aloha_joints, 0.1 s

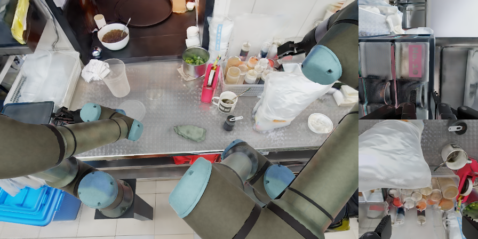R joints 45 -128 111 -96 -70 -40, 372 -368 419, 50 0 -87, 1 100 0, 88. L joints 63 -93 145 -77 -21 -66, 330 574 152, 14 98 -13, 2 13 99, 22. Camera -140 19 920, 49 1 -87, -3 -100 -2
[1.098, -1.615, 2.529, -1.346, -0.360, -1.153, 0.25, 0.780, -2.233, 1.941, -1.672, -1.219, -0.704, 1.00]

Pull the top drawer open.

[1.108, -1.615, 2.531, -1.359, -0.350, -1.141, 0.22, 0.780, -2.233, 1.941, -1.672, -1.219, -0.704, 1.00]
